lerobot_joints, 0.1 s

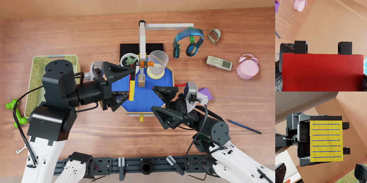R joints 36 57 14 72 -28 49, 192 -18 346, 36 83 43, 86 -11 -51, 83. L joints -13 58 67 -36 55 -92, 230 56 381, 32 -91 -26, 47 -9 88, 83. Camera 33 31 895, 32 0 -95, -2 -100 -1
{"right_j1.pos": 35.9, "right_j2.pos": 56.9, "right_j3.pos": 14.4, "right_j4.pos": 72.1, "right_j5.pos": -27.5, "right_j6.pos": 49.4, "right_grip.pos": 89, "left_j1.pos": -13.4, "left_j2.pos": 58.4, "left_j3.pos": 67.5, "left_j4.pos": -35.7, "left_j5.pos": 54.9, "left_j6.pos": -92.4, "left_grip.pos": 89}

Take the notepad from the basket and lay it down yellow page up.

{"right_j1.pos": 35.9, "right_j2.pos": 56.9, "right_j3.pos": 14.4, "right_j4.pos": 72.1, "right_j5.pos": -27.6, "right_j6.pos": 49.4, "right_grip.pos": 88, "left_j1.pos": -13.8, "left_j2.pos": 56.4, "left_j3.pos": 64.6, "left_j4.pos": -34.6, "left_j5.pos": 56.3, "left_j6.pos": -95.2, "left_grip.pos": 46}
